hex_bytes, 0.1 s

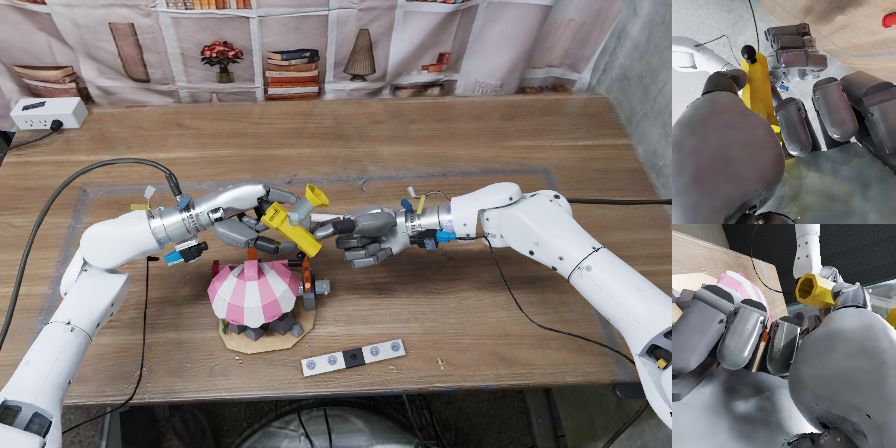R -33 659 428, -81 -22 -55, 44 -85 -30, 40, tips -50 -139 234, -49 -190 235, -14 -138 140, 5 -143 133, 21 -150 124. L -59 648 423, 79 40 -46, 50 0 86, 24, tips -65 151 220, -65 186 220, -32 150 130, -10 154 129, 2 168 110. Camera 875, 0 82 57, 100 0 0

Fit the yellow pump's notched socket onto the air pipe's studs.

8017FF81C8008008008FE800800800800800800800800800800800800800800800800800800800800800D52800800800800800800800800800800800800800800800
